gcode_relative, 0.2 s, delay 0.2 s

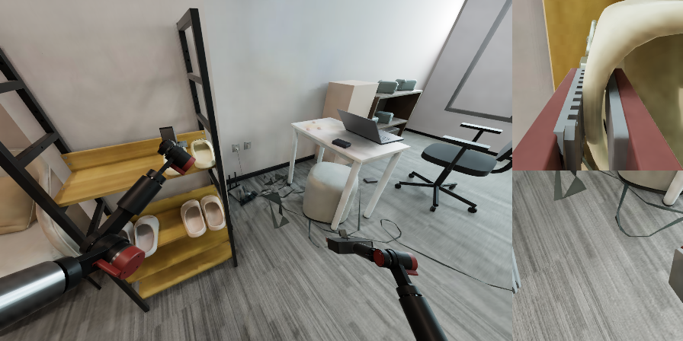R 597 -384 546, 71 1 -71, 0 -100 -2, 70. L 828 353 932, 86 33 -38, -36 -14 -92, 8. Base. Camera 102 -3 1270, 83 -1 -55, -2 -100 -1

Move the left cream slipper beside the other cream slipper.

T2 G91 G1 X0.5 Y-0.6 Z-1.6 A0.0 B0.0 C0.0 S0.0
